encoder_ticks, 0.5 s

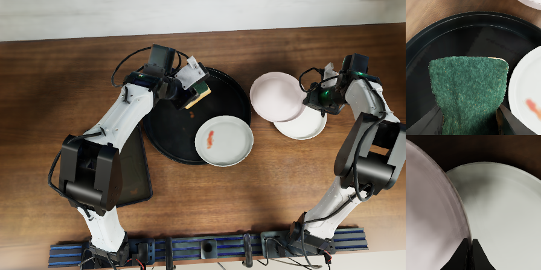R joints -21 114 81 -43 -21 -1, 419 -337 70, 33 27 -91, -24 -91 -35, 3. L joints -21 111 86 -33 22 34, 436 23 141, 33 -52 -79, -85 -52 -1, 42. Camera -4 13 929, 36 -2 -93, -5 -100 0
1808,3350,2969,1553,1805,2037,3,1814,3311,3032,1675,2300,2431,42

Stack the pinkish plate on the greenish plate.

1744,3340,2959,1530,1795,1970,0,1814,3311,3032,1675,2300,2431,0
